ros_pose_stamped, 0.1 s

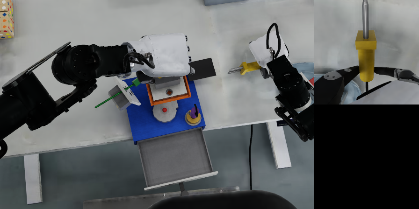R 528 -259 56, -1 -1 -100, 98 21 -1, 21, tips -15 123 191, -16 172 200, -26 128 150, -48 134 144, -69 139 137. L 414 0 304, -19 -5 -98, 19 -98 2, 51, tips 57 120 194, 59 192 202, 60 136 146, 80 139 136, 101 145 128. Camera 95 35 1181, 29 -1 -96, -5 -100 0
right_pose: {position: {x: 0.5285, y: -0.2585, z: 0.0557}, orientation: {x: -0.629, y: -0.778, z: 0.005, w: 0.002}}
right_gripper: {position: 0.0206}
right_thumb: {thumb_x: -0.0150, thumb_y: 0.1232, thumb_z: 0.1912}
right_index: {index_x: -0.0163, index_y: 0.1717, index_z: 0.2003}
right_middle: {middle_x: -0.0263, middle_y: 0.1277, middle_z: 0.1498}
right_ring: {ring_x: -0.0478, ring_y: 0.1342, ring_z: 0.1436}
right_little: {little_x: -0.0688, little_y: 0.1395, little_z: 0.1375}
left_pose: {position: {x: 0.4138, y: -0.0005, z: 0.3041}, orientation: {x: 0.991, y: 0.093, z: -0.097, w: 0.018}}
left_gripper: {position: 0.0510}
left_thumb: {thumb_x: 0.0574, thumb_y: 0.1197, thumb_z: 0.1936}
left_index: {index_x: 0.0595, index_y: 0.1920, index_z: 0.2017}
left_middle: {middle_x: 0.0598, middle_y: 0.1355, middle_z: 0.1463}
left_ring: {ring_x: 0.0798, ring_y: 0.1394, ring_z: 0.1364}
left_little: {little_x: 0.1007, little_y: 0.1447, little_z: 0.1285}

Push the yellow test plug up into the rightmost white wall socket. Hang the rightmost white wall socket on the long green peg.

right_pose: {position: {x: 0.5253, y: -0.2500, z: 0.0684}, orientation: {x: -0.625, y: -0.780, z: -0.015, w: 0.025}}
right_gripper: {position: 0.0019}
left_pose: {position: {x: 0.4108, y: 0.0024, z: 0.2963}, orientation: {x: 0.990, y: 0.093, z: -0.103, w: 0.008}}
left_gripper: {position: 0.0343}
left_thumb: {thumb_x: 0.0574, thumb_y: 0.1195, thumb_z: 0.1936}
